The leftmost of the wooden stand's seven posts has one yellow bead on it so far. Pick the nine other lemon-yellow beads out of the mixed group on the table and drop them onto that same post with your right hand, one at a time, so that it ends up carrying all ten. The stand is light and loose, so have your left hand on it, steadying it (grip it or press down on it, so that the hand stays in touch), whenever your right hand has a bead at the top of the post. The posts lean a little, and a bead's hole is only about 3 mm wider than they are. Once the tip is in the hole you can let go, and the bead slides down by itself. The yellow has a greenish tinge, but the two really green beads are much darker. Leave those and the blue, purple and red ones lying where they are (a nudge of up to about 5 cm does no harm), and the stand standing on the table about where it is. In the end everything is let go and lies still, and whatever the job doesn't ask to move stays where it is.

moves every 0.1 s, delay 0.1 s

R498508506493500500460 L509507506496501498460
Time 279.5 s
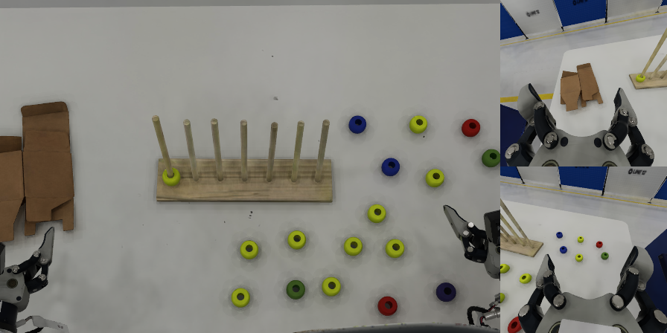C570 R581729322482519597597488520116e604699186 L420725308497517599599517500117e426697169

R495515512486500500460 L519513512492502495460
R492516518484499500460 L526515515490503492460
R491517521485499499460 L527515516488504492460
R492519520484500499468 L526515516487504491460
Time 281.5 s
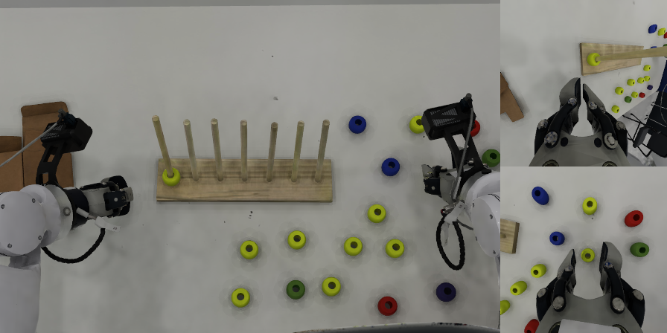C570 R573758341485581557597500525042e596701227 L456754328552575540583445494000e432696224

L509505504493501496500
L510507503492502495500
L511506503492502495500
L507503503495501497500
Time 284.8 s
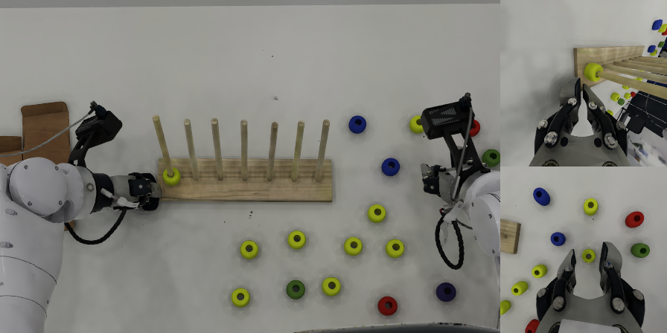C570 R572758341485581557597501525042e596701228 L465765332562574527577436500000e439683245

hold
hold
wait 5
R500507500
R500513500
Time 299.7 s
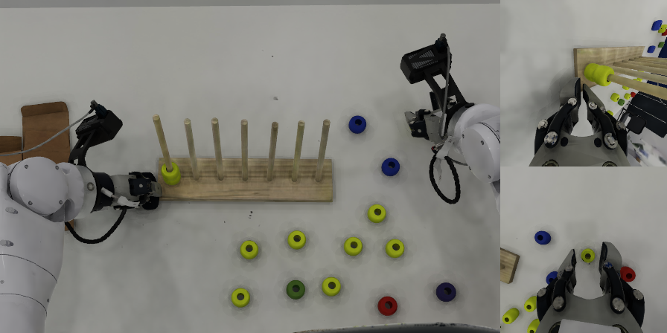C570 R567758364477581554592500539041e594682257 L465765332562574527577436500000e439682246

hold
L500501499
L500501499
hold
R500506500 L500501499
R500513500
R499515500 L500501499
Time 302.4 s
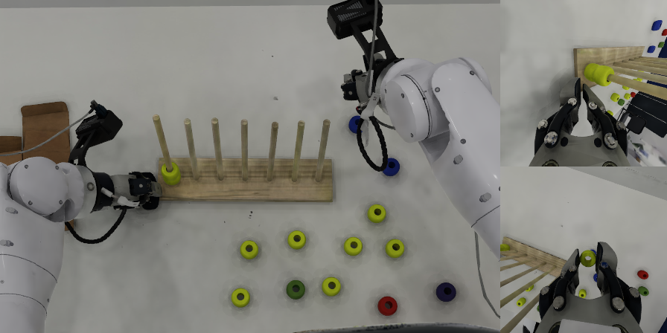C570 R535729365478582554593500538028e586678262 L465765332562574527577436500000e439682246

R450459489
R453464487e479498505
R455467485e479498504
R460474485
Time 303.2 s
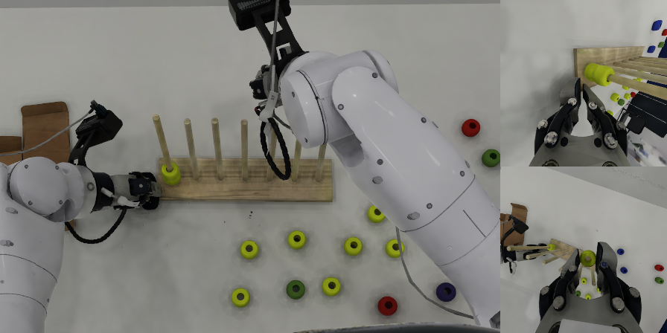C570 R505707353478581554592500538028e573675265 L465765332562574527577436500000e439682246

R466486484 L500501499
R466490483
R466492483e486492503 L500501499
R466496483e486492503
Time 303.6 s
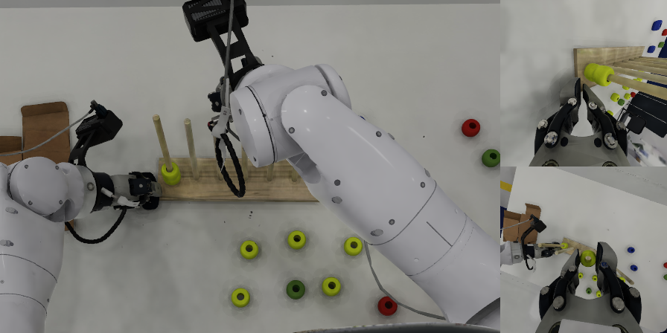C570 R493703347477581554592501538028e566674265 L465765332562574527577436500000e439682246

R467498484 L500501499
R468505484
R472507487 L500501499
R480508491 L500501499
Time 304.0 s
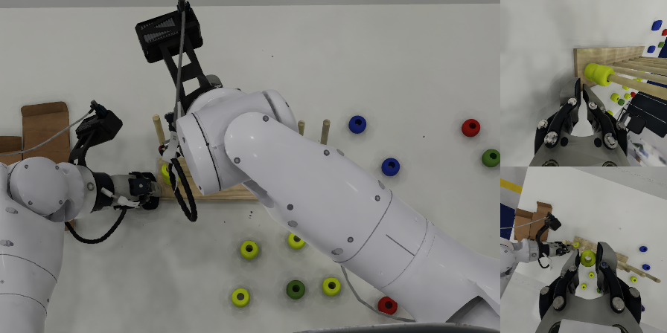C570 R480704340477581554592500539028e560672265 L465765332562574527577436500000e439682246

R484508494 L500501499
R486508496 L500501499
R486507496
R490504497
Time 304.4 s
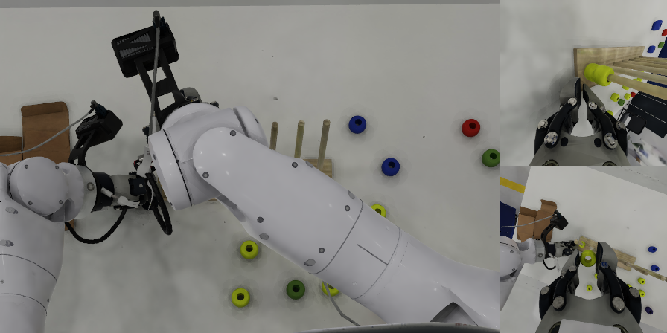C570 R474707338477581554592500539028e555672264 L465765332562574527577436500000e439682246

R492503499e496495502
R493502500e496494502
R493501501 L500501499
R492500500 L500501499
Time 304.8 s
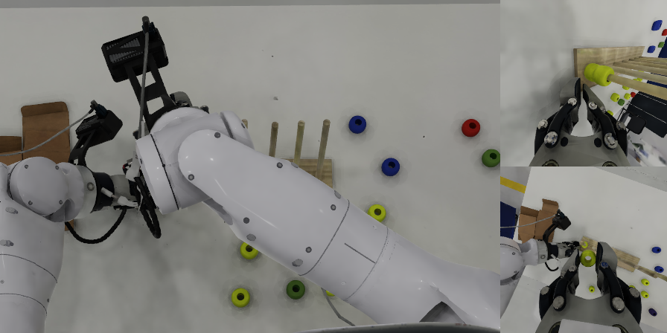C570 R472708337477581554592500539028e553671263 L465765332562574527577436500000e439682246

R492499500 L500501499
R492497501
R494497500
R497497500 L500501499
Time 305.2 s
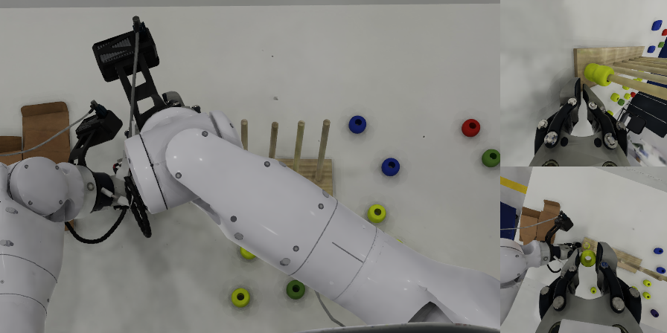C570 R469709338477581554592500539028e550670263 L465765332562574527577436500000e439682246

R498498500
R498498500
R498498499 L500501499
R498498499
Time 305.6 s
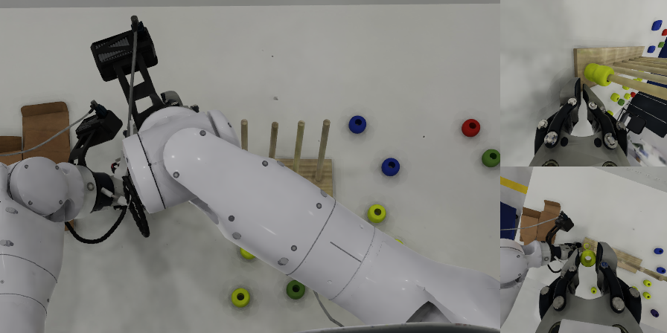C570 R469708338477581554592500539028e550669263 L465765332562574527577436500000e439682246

L500501499
hold
L500501499
R498499505
R497499510 L500501499
R499500508
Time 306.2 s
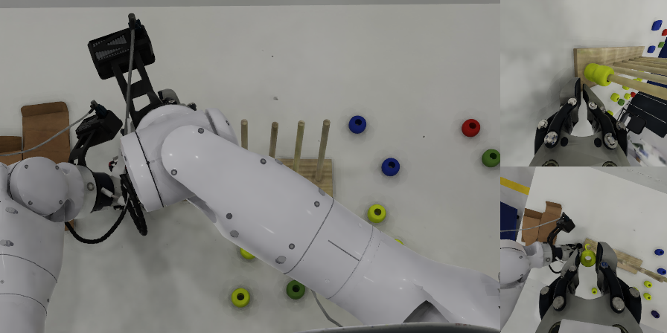C570 R468708339477581554592500539028e549669263 L465765332562574527577436500000e439682246

R499501507
R498502507
R499501505 L500501498
R500503502 L500501499
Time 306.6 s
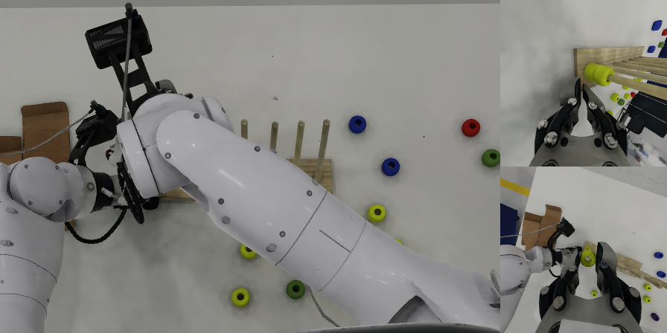C570 R467708341477581554592500539028e547667263 L465765332562574527577436500000e439682246

R500505501 L500501499
R500505501
R500505500e502496503
R500504499e503496503
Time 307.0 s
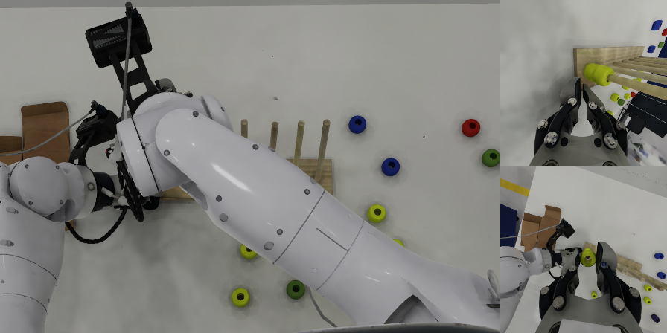C570 R466709342476581554592501539028e546666263 L465765332562574527577436500000e439682246

R504502502
R503503502
R502503501
R502504500
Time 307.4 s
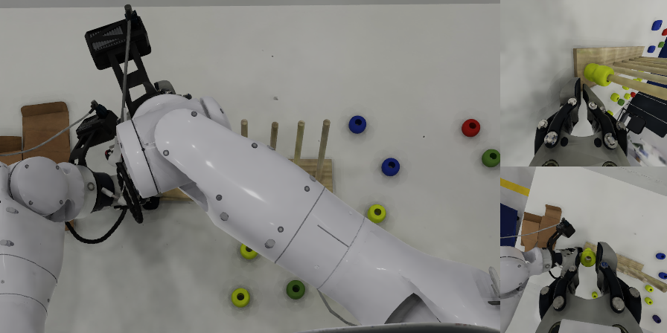C570 R466710342477581554592501539028e546666264 L465765332562574527577436500000e439682246

R501504500
R501505500
R501506500
R500505499
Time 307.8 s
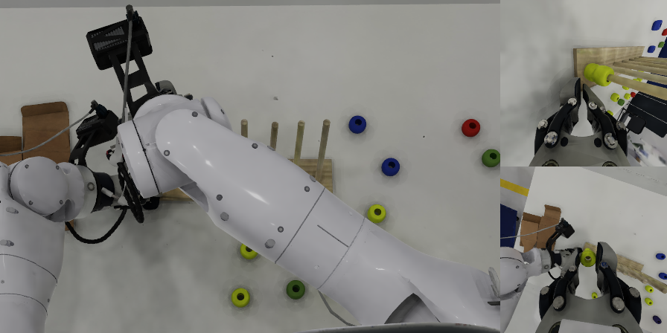C570 R467710342477581554592500539028e546666263 L465765332562574527577436500000e439682246

R500503499
R500502499
R500502499
R500502500
hold
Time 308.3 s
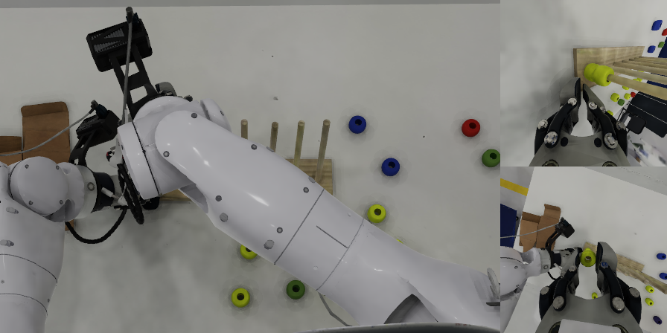C570 R467711342477581554592500539028e546666263 L465765332562574527577436500000e439682246

hold
hold
hold
R500500500500500500514
R500500500500500500506
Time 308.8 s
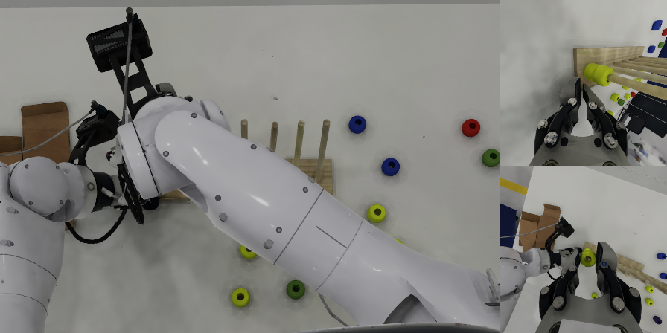C570 R467711342477581554592500539029e546666263 L465765332562574527577436500000e439682246

hold
hold
hold
hold
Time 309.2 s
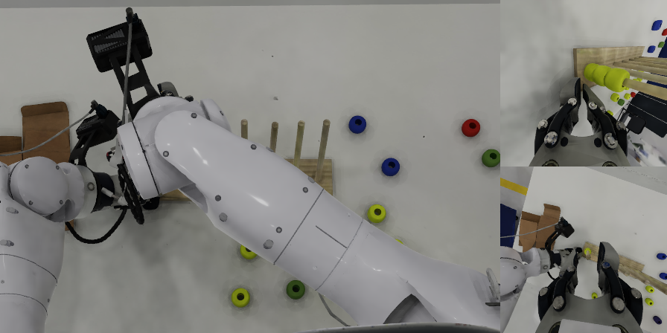C570 R467711342477581554592500539034e546666263 L465765332562574527577436500000e439682246

hold
R500497500
R500494500
R508489494
R517486487
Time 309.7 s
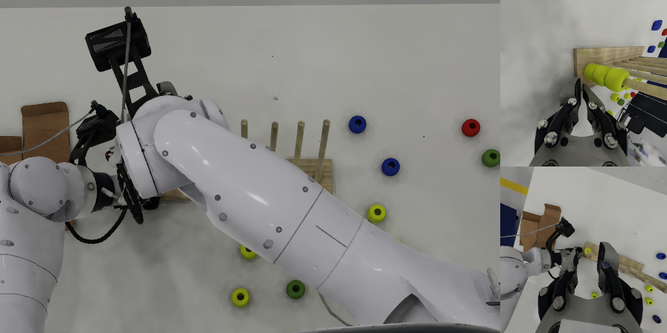C570 R467710341477581554592501539034e548666264 L465765332562574527577436500000e439682246

R526492484501500500508
R530498482501500500508
R532504481500500499506
R532506482
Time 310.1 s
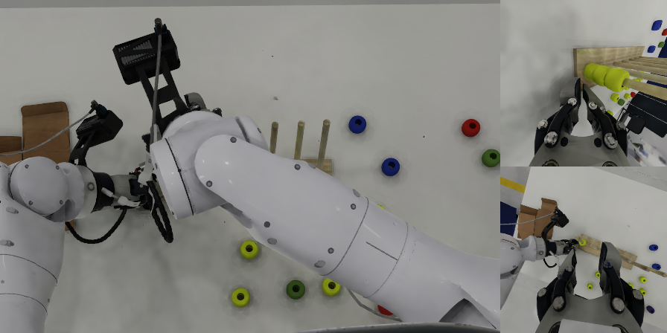C570 R477707335477581554592501539040e561671265 L465765332562574527577436500000e439682246

R531509483
R532512484
R532515485
R532517487
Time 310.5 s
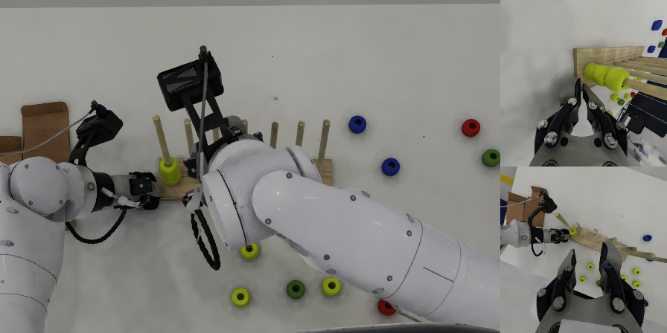C570 R489710329477581554592500539041e574677264 L465765332562574527577436500000e439682246

R531519488
R531520489
R531520490
R530521490
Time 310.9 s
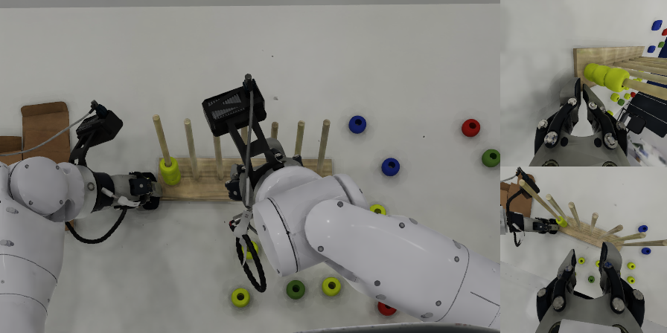C570 R501718324477581554592500539041e587682259 L465765332562574527577436500000e439682246

R529522491
R529523491e522515476
R530523492e521515474
R530524492
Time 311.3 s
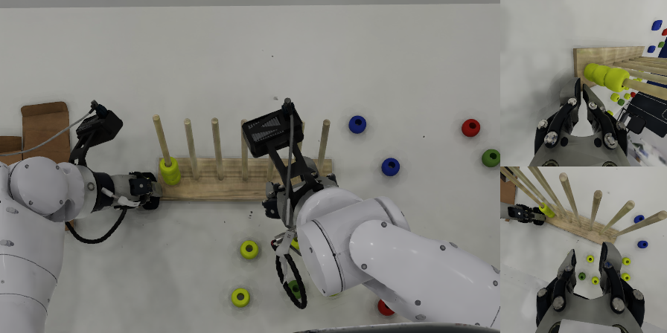C570 R512726321477581554592500539041e596686251 L465765332562574527577436500000e439682246

R530523493
R530524492
R530523492
R530524492
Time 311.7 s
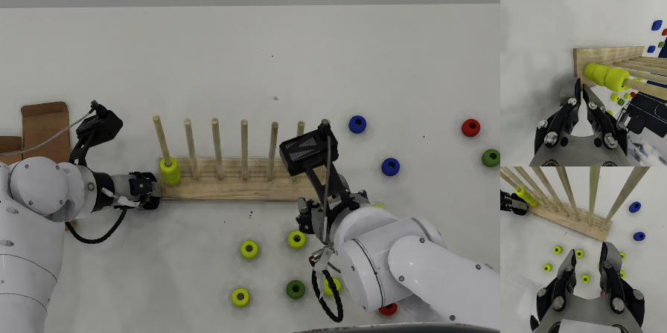C570 R524735319477581554592500539041e605689243 L465765332562574527577436500000e439682246

R530523492
R531523492
R531523492
R531523492
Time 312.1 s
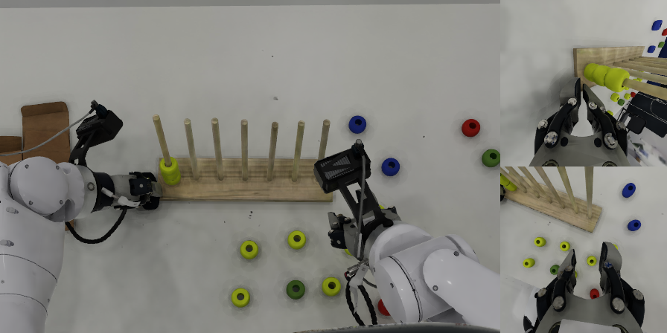C570 R535744317477581554592500539041e613689235 L465765332562574527577436500000e439682246

R530522491
R528519492e512499480
R521513494e508500485
R518511496
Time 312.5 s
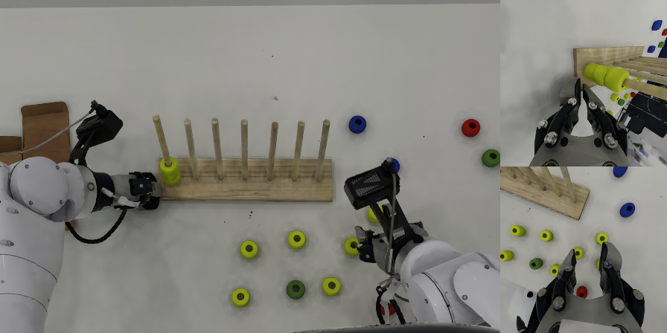C570 R545752314477581554592500539041e618689228 L465765332562574527577436500000e439682246

R515509497
R515509496
R510506497
R509505498
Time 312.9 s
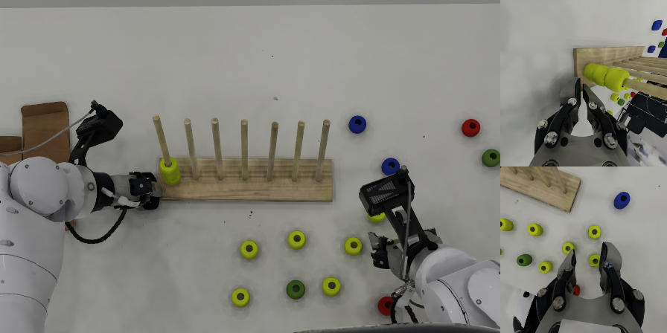C570 R550755313477581554592500539041e620688225 L465765332562574527577436500000e439682246

R508504498
R509505498
R507505498
R507505498
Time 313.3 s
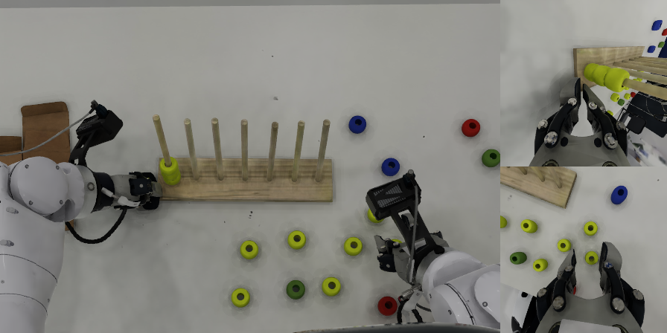C570 R552757312477581554592500539041e622687224 L465765332562574527577436500000e439682246

R507505498
R506504499
R503502500
R502500500
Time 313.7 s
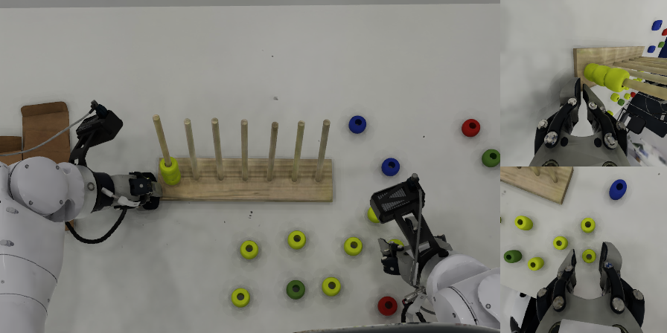C570 R554758312477581554592500539041e622687223 L465765332562574527577436500000e439682246

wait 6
R500506500
R500513500
R499516499
R499515499
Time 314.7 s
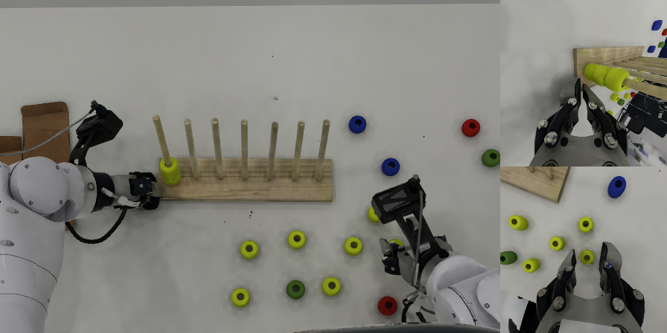C570 R555761312477581554592500538041e622688223 L465765332562574527577436500000e439682246

R499510500500500500492
R499506499500500500492
R498503499500499500477
R498502499500499500481
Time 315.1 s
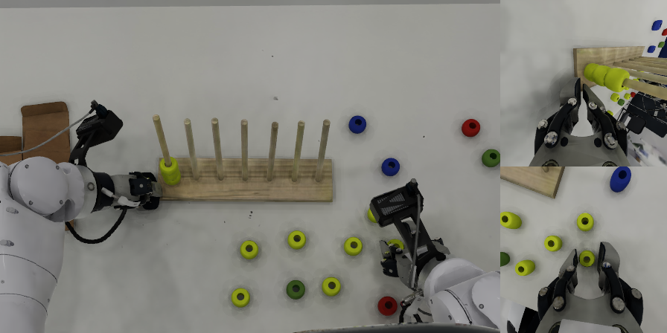C570 R555764312477581554592500538032e620689223 L465765332562574527577436500000e439682246

R498501500500500500488
R499501500500500500489
R499501500500500500489
R492492502
R485483504
R468472510
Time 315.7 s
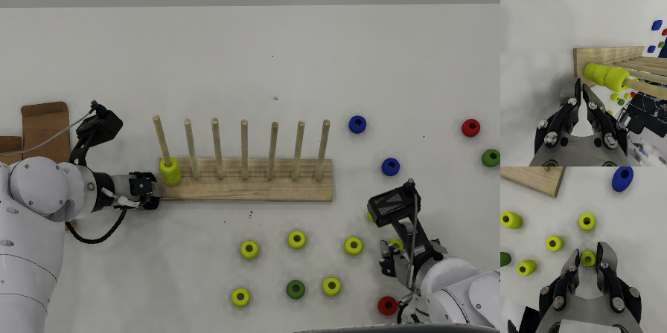C570 R553763312478581554592500538028e619689224 L465765332562574527577436500000e439682246

R458468514
R450465515
R451465514
R450465514
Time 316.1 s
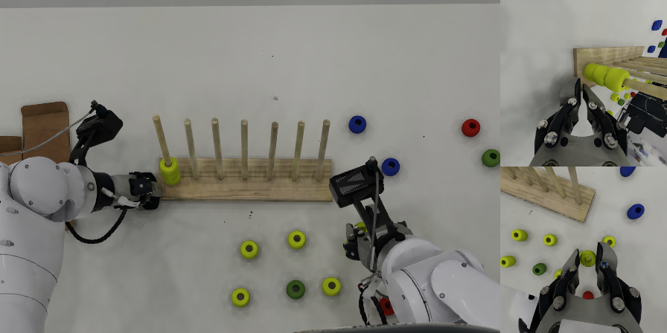C570 R537752316479582554593499538028e612692232 L465765332562574527577436500000e439682246

R450465513
R451465513
R452465513e463500526
R453464513e461498525
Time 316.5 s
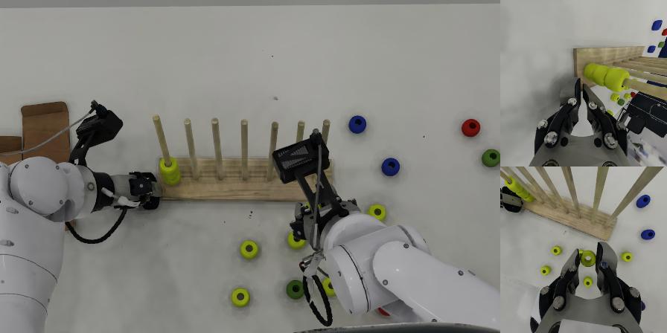C570 R518739319478581554592500538028e598692243 L465765332562574527577436500000e439682246

R453464512
R453463512
R453463512
R453463513
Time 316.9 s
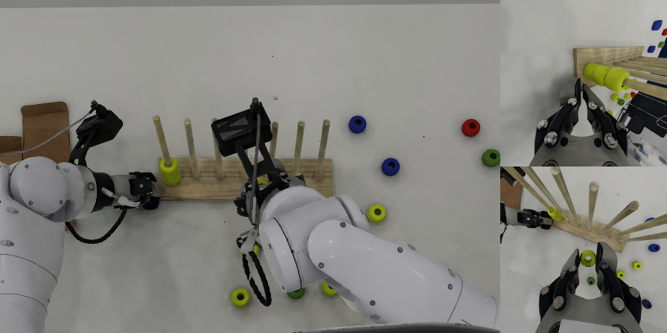C570 R500725323478581554592500538028e582689252 L465765332562574527577436500000e439682246

R454464514
R459469513
R465474512
R471481513
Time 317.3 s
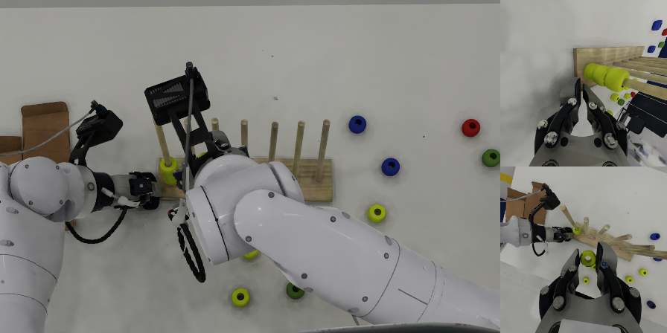C570 R482713327477581554592500539028e566681260 L465765332562574527577436500000e439682246

R476486512
R483490510
R488495510
R491499511
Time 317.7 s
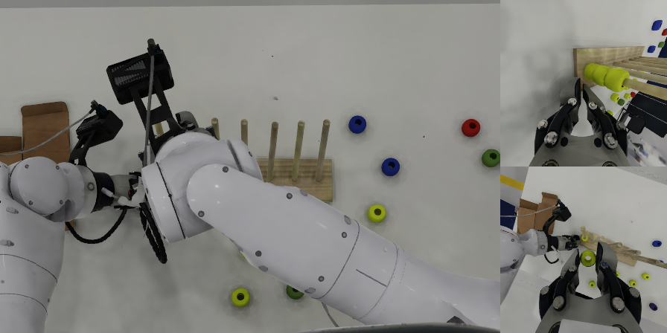C570 R473708331478581554592500539028e556675262 L465765332562574527577436500000e439682246

R493501510
R495500507
R496499506
R496499506
